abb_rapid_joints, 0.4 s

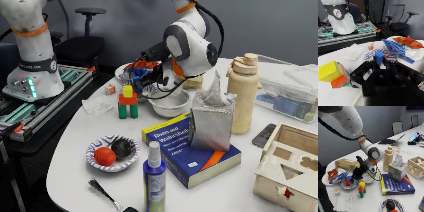R joints 23 38 -18 -116 29 92 3, 332 119 73, -81 27 -52, 33 94 -1, 29. Camera 689 -820 577, -24 82 -52, 96 28 0
MoveAbsJ [23.0,37.6,-18.4,-115.6,28.9,92.5,3.5], vmax, fine, tool0;
g_MoveTo 29.4;

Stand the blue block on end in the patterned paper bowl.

MoveAbsJ [22.7,40.0,-17.7,-114.9,29.0,94.5,2.1], vmax, fine, tool0;
g_MoveTo 0.0;
